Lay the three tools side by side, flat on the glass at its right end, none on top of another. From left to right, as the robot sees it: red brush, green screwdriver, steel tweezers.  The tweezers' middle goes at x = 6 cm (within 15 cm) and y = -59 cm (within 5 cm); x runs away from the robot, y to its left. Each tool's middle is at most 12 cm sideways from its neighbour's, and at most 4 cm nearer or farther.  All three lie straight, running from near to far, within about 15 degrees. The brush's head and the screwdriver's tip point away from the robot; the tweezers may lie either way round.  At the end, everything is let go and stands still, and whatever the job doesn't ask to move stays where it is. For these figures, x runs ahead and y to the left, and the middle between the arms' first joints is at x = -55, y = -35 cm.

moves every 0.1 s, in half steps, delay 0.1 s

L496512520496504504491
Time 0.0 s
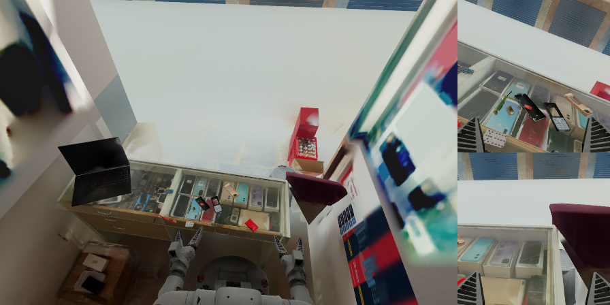C548 R583781357509536593600501491119e549740197 L455780366509536593594467503119e455743206

L491524543493506509491
L490530575491510513479e427624596
L487536593491514515485e408634631
L488540605489518519476
L486540609487516519485
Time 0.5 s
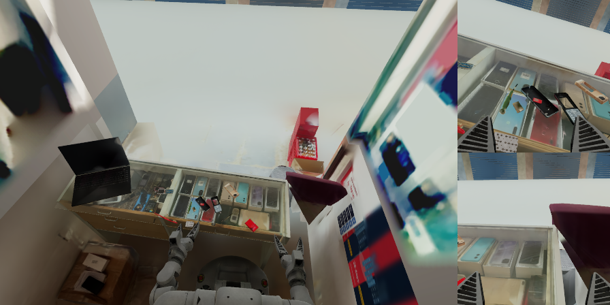C548 R583781357509536593600501491119e549740197 L451792382513547587597478498085e442763226

L482538612487516519476
L478538612489516519485
L476540610489514519476
L478544606487514519486
L477536592487512517482e425478626
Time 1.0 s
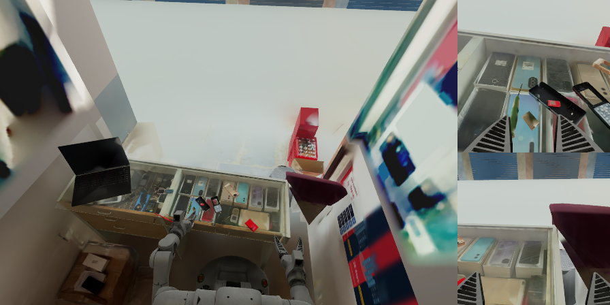C548 R583781357509536593600501491119e549740197 L447805407516560579599492487043e425774262

L476530582489510517490e432466605
L477522562493508515489
L481514546495506510495
L492504525
L495498512
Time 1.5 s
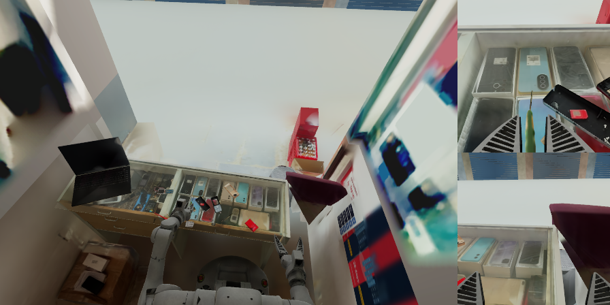C548 R583781357509536593600501491119e549740197 L444810420514566574598500481028e414770281

hold
hold
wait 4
L500502504
L503502508
L503502510
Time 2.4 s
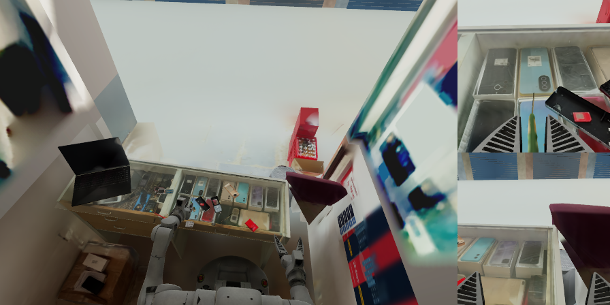C548 R583781357509536593600501491119e549740197 L444811421514566573598500481028e413769283

L501500508
L499500508
L499502512502498500500e488492503
L501502514e486490505
L497502508
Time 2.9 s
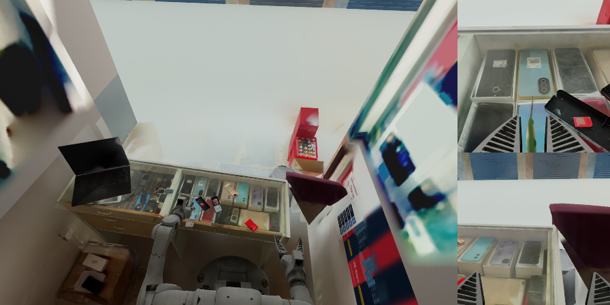C548 R583781357509536593600501491119e549740197 L444812423514566574598500481028e413769284

L498502506
L503504508
L503504510
L501502508
L498502506e486488503
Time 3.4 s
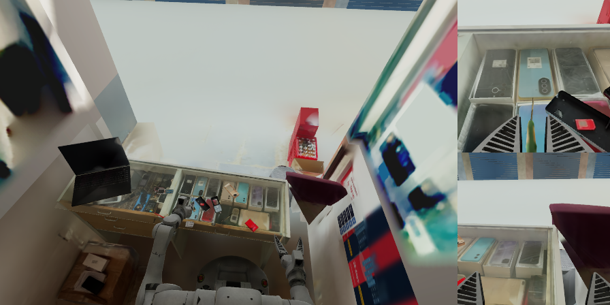C548 R583781357509536593600501491119e549740197 L445813425514566574598500481028e412768285

L498506506500498500500e482486501
L494510504
L496506502
L500506502
L502510500
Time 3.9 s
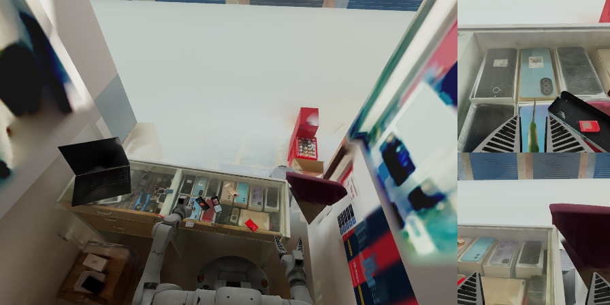C548 R583781357509536593600501491119e549740197 L444814426514566574598500482028e409766286

L500512500e486490495
L498508500e484486497
L494506498
L498506498
L502508498
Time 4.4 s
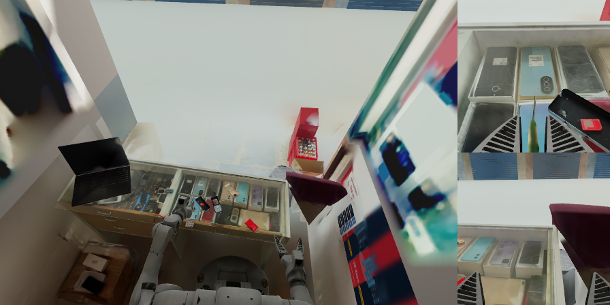C548 R583781357509536593600501491119e549740197 L444816426514566574598500482028e407764286

L502508500
L500508500e488488497
L498508500e484486497
L494508498
L498508498
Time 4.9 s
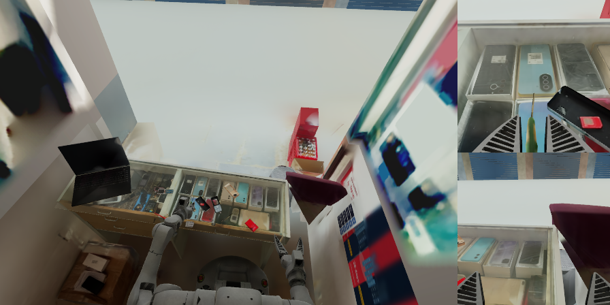C548 R583781357509536593600501491119e549740197 L444818426514566574598500482028e406763286

L500510498
L500508500
L500500500
L500500500
L502508500
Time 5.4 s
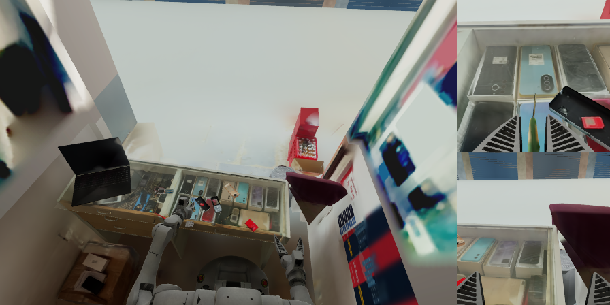C548 R583781357509536593600501491119e549740197 L444818426513566574598500482028e406762285

L502504500
L502500498
hold
L502500498500500500494
L504500498500500498494
L502500498500500498475
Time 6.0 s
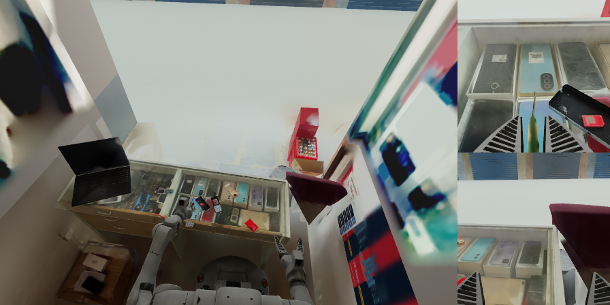C548 R583781357509536593600501491119e549740197 L444818426514566574598500482021e406763285

L502500498500500500478
L502500500502500500492
L502500500500500500492
L500500500500500500492
L500486500
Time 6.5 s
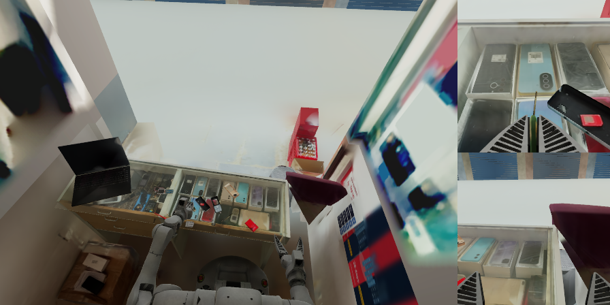C548 R583781357509536593600501491119e549740197 L444818426514566574598500482008e406763285

L500470500
L500450500
L500440502e489486515
L500460502e489486511
L494484504
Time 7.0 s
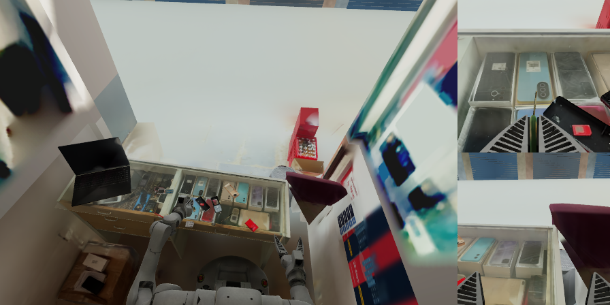C548 R583781357509536593600501491119e549740197 L445810425514566574598499482008e405762287

hold
hold
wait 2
L526500498
L554500496
L594496493500498498492
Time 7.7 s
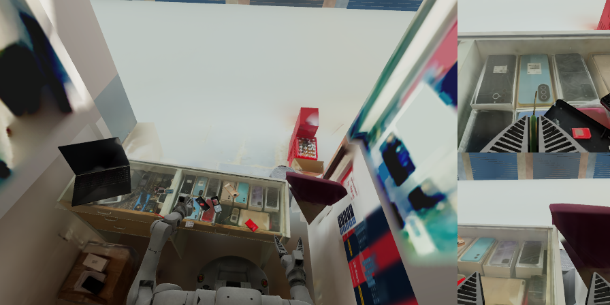C548 R583781357509536593600501491119e549740197 L449809425513566574598501482008e408763289

L616494493
L634490494e561532536
L630488496e557524538
L618488499504496500492
L624490499
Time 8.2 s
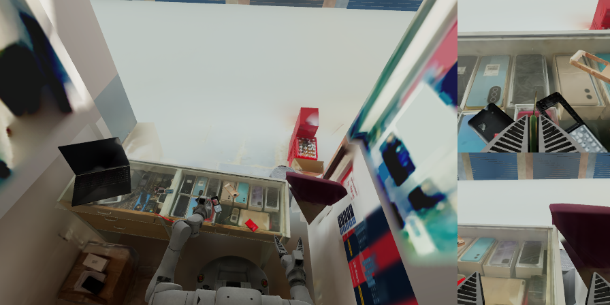C548 R583781357509536593600501491119e549740197 L479809422512566574599501483008e424772297

L626490499
L624490499502496496492
L626490497
L626492497
L626492499
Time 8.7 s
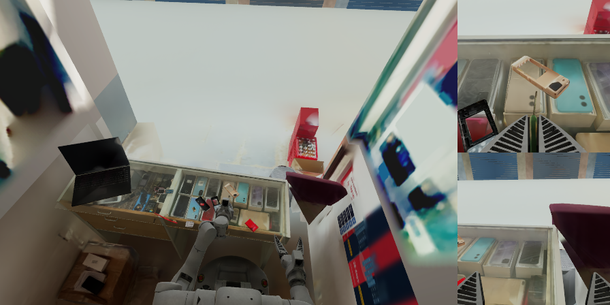C548 R583781357509536593600501491119e549740197 L508809420511566574599501484008e445776302

L624492499500496498492e619498507
L626490497e624492499
L643494485
L632496490500498496492
L616496497
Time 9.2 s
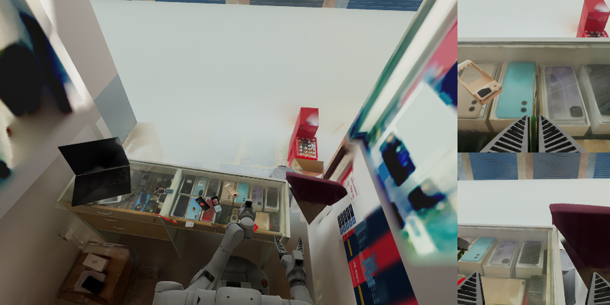C548 R583781357509536593600501491119e549740197 L542809418510566574599501486008e470774305

L582518500e560480500
L550536500e533490491
L526548494
L510544497
L498528502
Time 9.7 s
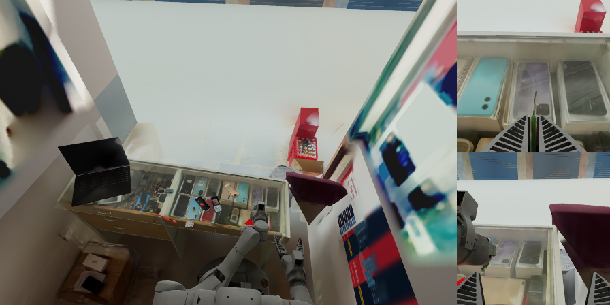C548 R583781357509536593600501491119e549740197 L554815418510566575599500487008e479770306

L498514502
L500504502500500498524
L500500502500500498524
L498500502500498500520
hold
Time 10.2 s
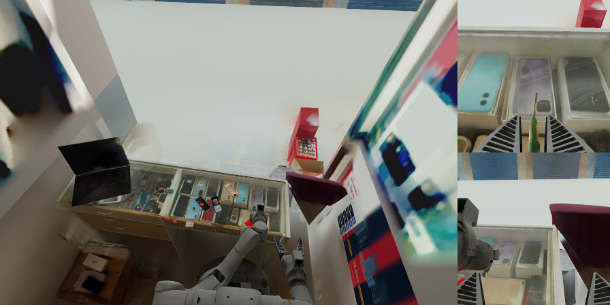C548 R583781357509536593600501491119e549740197 L554818418510566574599500487030e479771306

hold
hold
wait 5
R522500494500502500500 L500476496
R545498491500506500500 L499452492
R573496485500508500500 L483446483502512498500
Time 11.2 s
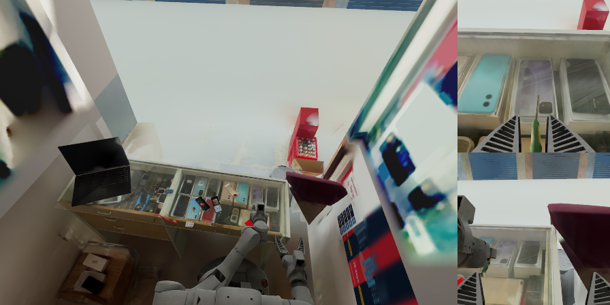C548 R587781356510536593599501489119e549741197 L553813418508566575599501488030e476772305

R589496481500510500500e516512503 L464454475502520498500
R587498481500510500500e526512500 L432484473502528500500e412536476
R575498484500510498500 L424506470502536500500
R555496490500506498500 L411518467502538502500
R540498493500504500500e524504496 L409518469502538502500
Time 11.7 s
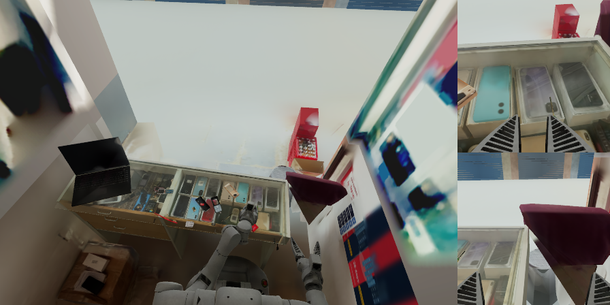C548 R606780352518536592598500481119e552743198 L539807412529563572593498464030e456775302

R520502497e527496490 L409518469502536502500
R508502497 L407518469502536504500
L409516469504538504500e313424496
L410516471504536502500e321400489
Re519490491 L412516476504532504500
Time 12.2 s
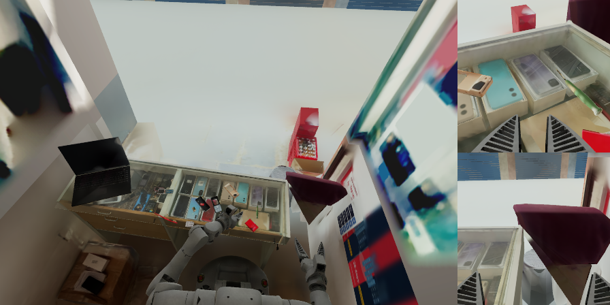C548 R609780351518536592598500481119e555743197 L519809406552560561577498436030e418766300

Re521488488 L424516476502528504500
L444516480500520502500
L459516485500514502500
L479510488500508502500
L489508493
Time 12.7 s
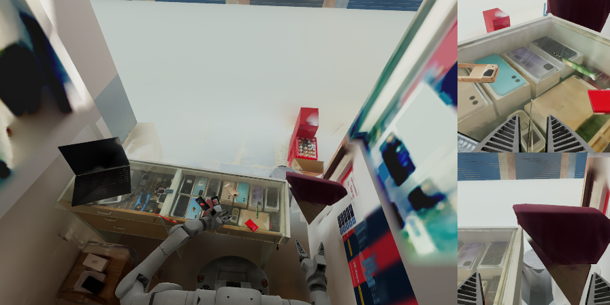C548 R609780351518536591598500481119e557742196 L507810403560560553566500425030e399751297

L500504494
L502502496
L502502496
L502502496
L500502496
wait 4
L504502502
